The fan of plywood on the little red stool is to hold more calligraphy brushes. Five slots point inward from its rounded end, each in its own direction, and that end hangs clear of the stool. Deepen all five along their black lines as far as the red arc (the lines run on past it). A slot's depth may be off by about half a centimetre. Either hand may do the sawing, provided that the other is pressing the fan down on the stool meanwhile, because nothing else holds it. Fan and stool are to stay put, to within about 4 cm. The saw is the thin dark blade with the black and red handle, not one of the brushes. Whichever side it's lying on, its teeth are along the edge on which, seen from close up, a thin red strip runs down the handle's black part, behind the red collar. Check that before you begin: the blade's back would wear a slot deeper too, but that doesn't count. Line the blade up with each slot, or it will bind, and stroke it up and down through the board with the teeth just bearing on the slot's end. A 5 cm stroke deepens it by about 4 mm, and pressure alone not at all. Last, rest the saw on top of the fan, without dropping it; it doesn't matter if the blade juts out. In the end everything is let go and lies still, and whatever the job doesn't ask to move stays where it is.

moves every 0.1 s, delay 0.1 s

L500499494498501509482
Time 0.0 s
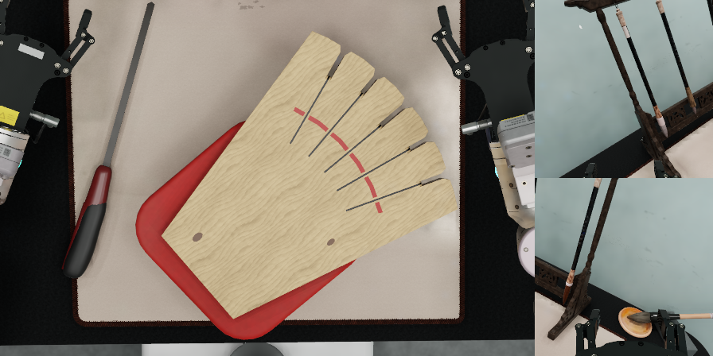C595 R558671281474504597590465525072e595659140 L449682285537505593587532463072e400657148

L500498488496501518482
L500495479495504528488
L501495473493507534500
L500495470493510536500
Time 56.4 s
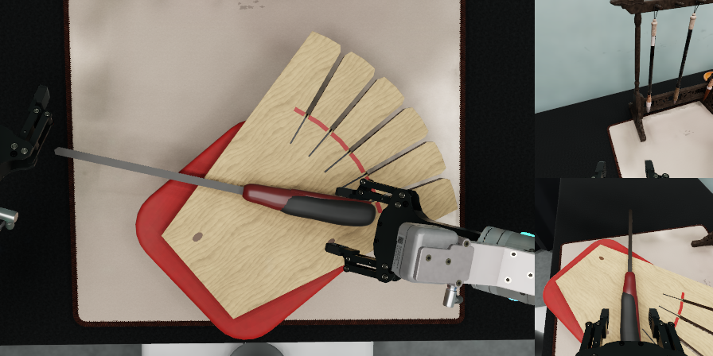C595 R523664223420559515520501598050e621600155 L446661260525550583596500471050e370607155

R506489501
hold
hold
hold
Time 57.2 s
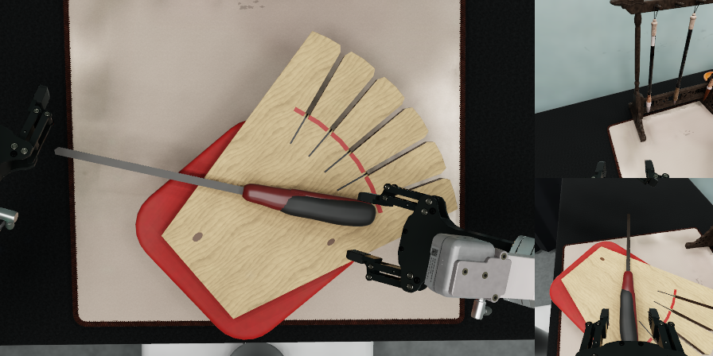C595 R525661224420558517520500598050e623599150 L446661260525550583596500471050e370607155

hold
hold
hold
hold
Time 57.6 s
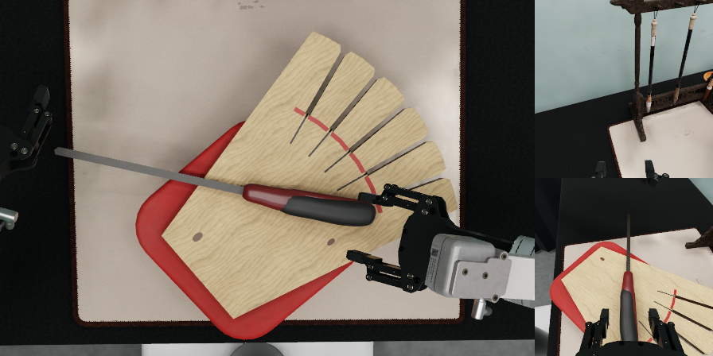C595 R525661224420558516520500598050e623599150 L446661260525550583596500471050e370607155

hold
hold
hold
hold
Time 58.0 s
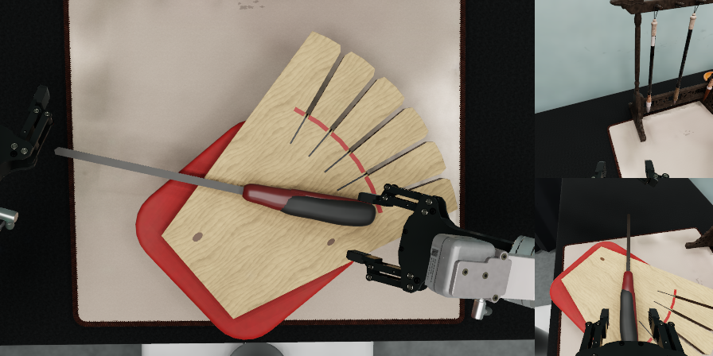C595 R525661224420558516520500598050e623599150 L446661260525550583596500471050e370607155

done
